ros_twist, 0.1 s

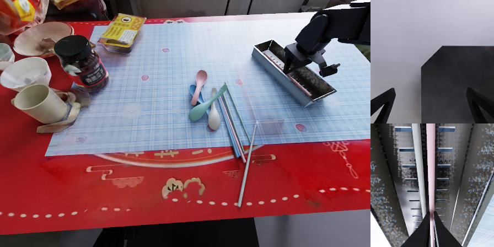R 654 -321 26, 8 6 -99, -41 91 2, 5. L 219 274 -383, 35 0 -94, 0 -100 0, 99. Base. Camera 221 27 422, 50 0 -86, -1 -100 -1

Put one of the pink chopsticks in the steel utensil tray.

right_twist: {linear: {x: 0.006, y: 0.004, z: 0.002}, angular: {x: 0.02, y: 0.00, z: 0.05}}
right_gripper: {position: 0.018}
left_twist: {linear: {x: 0.000, y: 0.000, z: 0.000}, angular: {x: 0.00, y: 0.00, z: 0.00}}
left_gripper: {position: 0.099}
cmd_vel: {linear: {x: 0.000, y: 0.000}, angular: {z: 0.00}}
